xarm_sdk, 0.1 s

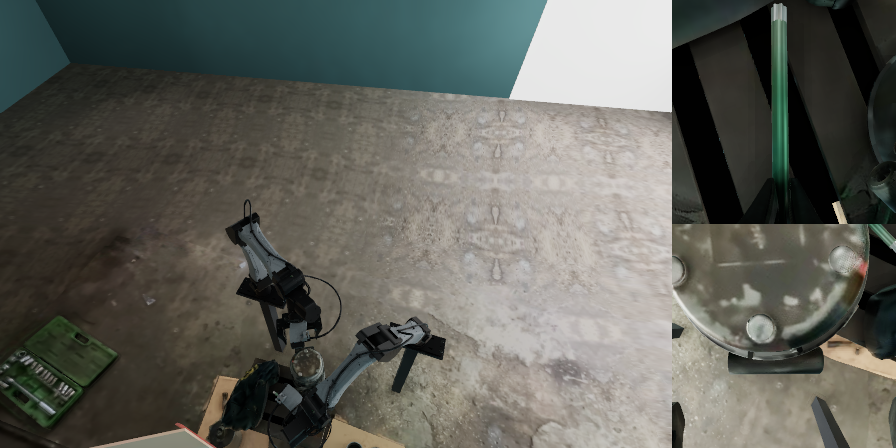R 179 -63 156, 32 18 -93, 49 -87 0, 98. L 363 -13 40, -17 -48 -86, -96 27 5, 7. Camera 619 210 1324, -62 -21 -76, -32 95 0
right.set_servo_cartesian([179.4, -62.7, 156.2, -179.9, -21.2, 29.0])
right.set_gripper_position(850)
left.set_servo_cartesian([363.3, -12.6, 40.4, 176.9, -30.5, -103.9])
left.set_gripper_position(65)

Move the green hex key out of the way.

right.set_servo_cartesian([179.4, -62.7, 156.4, -179.9, -21.2, 29.0])
left.set_servo_cartesian([369.1, -8.1, 59.8, 179.3, -30.8, -101.9])
left.set_gripper_position(0)
